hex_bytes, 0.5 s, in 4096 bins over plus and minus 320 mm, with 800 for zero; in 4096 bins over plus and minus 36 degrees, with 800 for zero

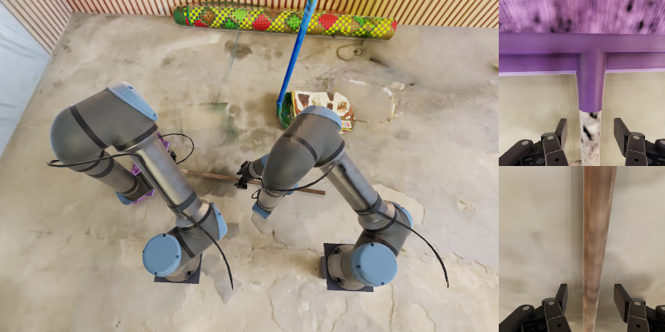R -57 1156 436, -48 87 6, -15 -1 -99, 58. L -377 1142 483, 3 99 15, 15 -15 98, 58. Camera 1183, 0 92 40, 100 0 0

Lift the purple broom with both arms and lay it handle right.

7A380475A8008008003AD80081E7468008008003AD
